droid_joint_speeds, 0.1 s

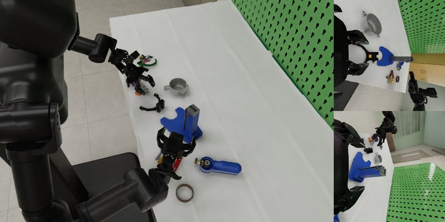R joints 10 -31 13 -106 -27 12 39, 428 -102 166, 50 84 -20, 84 -53 -14, 105. L joints 28 49 -6 -111 24 9 -29, 364 216 87, 54 -68 -49, -78 -62 -1, 61. Camera 242 -662 1050, 14 60 -79, 97 -23 0

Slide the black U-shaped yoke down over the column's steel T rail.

[0.01, 0.00, 0.00, -0.01, 0.00, 0.00, -0.01, 0.00, -0.01, 0.01, -0.01, 0.01, -0.01, 0.00, -0.01, 0.42]
